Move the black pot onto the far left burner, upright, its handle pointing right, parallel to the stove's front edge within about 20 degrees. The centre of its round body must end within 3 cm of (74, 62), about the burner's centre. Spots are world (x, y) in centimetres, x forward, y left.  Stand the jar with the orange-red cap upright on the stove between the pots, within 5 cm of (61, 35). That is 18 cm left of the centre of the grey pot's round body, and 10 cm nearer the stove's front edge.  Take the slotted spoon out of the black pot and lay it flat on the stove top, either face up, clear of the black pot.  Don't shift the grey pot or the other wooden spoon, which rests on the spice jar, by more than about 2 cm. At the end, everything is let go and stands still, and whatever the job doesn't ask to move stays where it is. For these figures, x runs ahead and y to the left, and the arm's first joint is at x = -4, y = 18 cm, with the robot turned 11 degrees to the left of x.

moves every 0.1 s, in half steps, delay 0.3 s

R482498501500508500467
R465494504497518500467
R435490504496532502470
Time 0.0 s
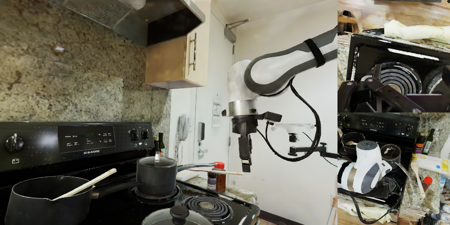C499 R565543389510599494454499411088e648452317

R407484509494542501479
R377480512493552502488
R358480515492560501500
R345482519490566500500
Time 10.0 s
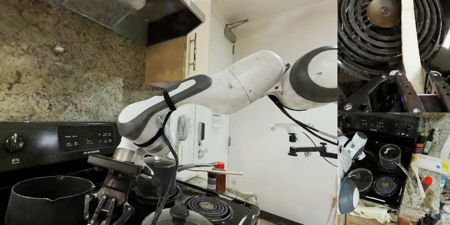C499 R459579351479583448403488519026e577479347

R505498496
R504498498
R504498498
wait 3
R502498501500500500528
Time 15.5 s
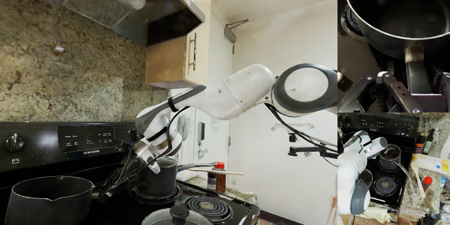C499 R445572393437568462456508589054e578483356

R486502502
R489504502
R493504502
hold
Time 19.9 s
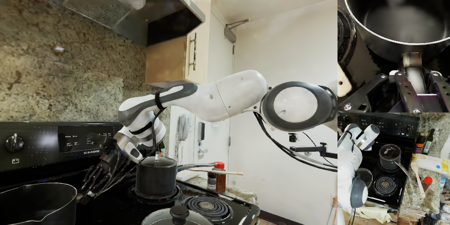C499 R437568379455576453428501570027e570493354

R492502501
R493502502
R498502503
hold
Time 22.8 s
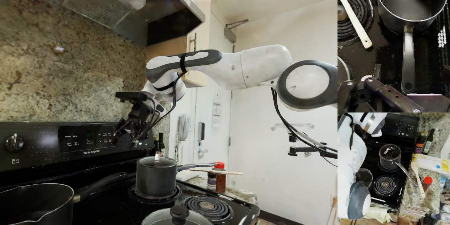C499 R463532401466586463420494560088e584478356

R668496558523476479500
R666494557524476480500
R666496557523478482500
R664498557523478482500
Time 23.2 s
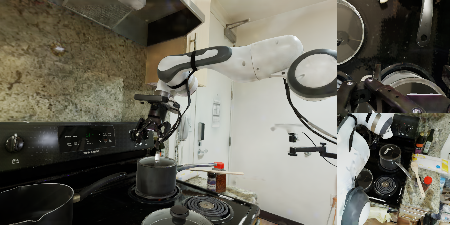C499 R488533418480595476413494549088e592471355

R660502562523478482500
R653506569525478483500
R646512574526478484500
R640518580520482490500
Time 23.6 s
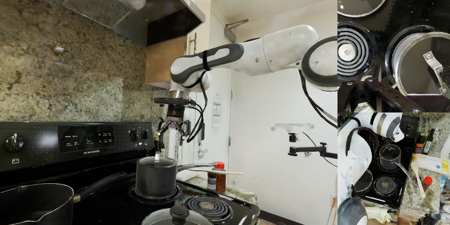C499 R508533429491599487408497540088e598466352

R636522582515484493500
R633526589507490498500
R629530594503494500500
R620534600
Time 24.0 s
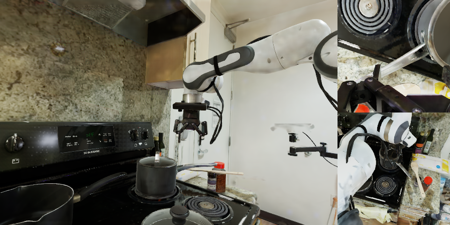C499 R529535444500600499405500531088e604462351

R611538606
R598542611
R586546612
R567542608496500505500
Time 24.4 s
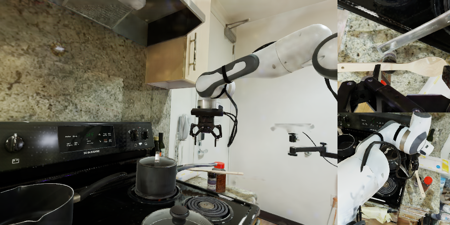C499 R553539462502600502404502529088e608463356

R555536602498500506500
R535526585498500506500
R521520570498498506500
R501510546498498506500
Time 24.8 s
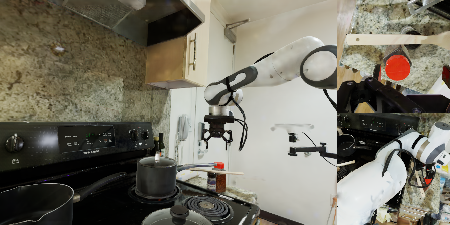C499 R566545474503600501404502529088e609466362

R490502527498498506500
R482498514498500506500
R482494507496500505500
R482494504495500506500
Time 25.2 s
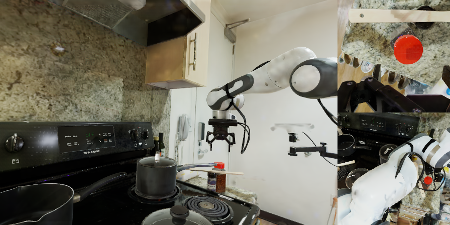C499 R571548482503600502404502528088e608470367

R483496503495500506500
R489498502
R494500501
R500500500
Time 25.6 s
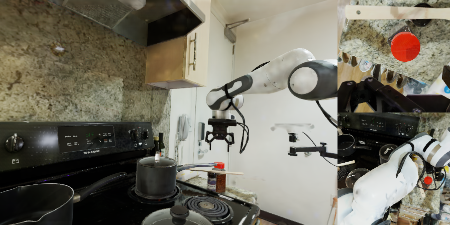C499 R569548483500600501404500528088e607471369

hold
hold
hold
hold
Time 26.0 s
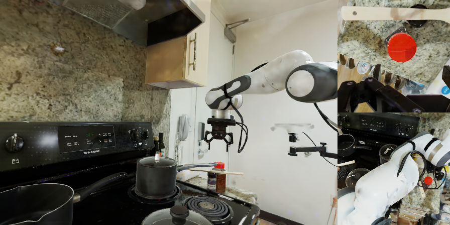C499 R569548484500600500404500528088e607472369

R500518490
R500534483
R500562476
R500584473
R498590476
R498586479
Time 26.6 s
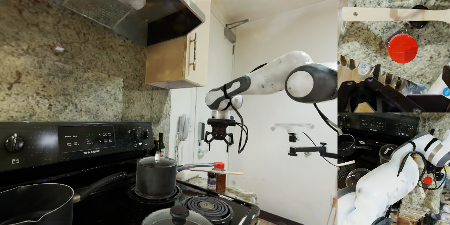C499 R569550483500600499404501528088e607472370

R497570483
R497556488
R497536490
R496520492
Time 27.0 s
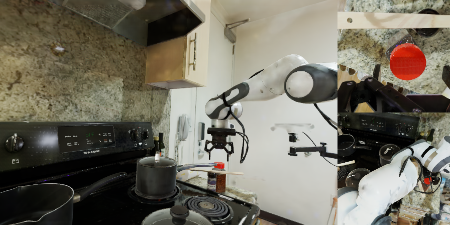C499 R570564480501600498404502528088e606472370

R493510492
R493506492
R493506492
R494504491
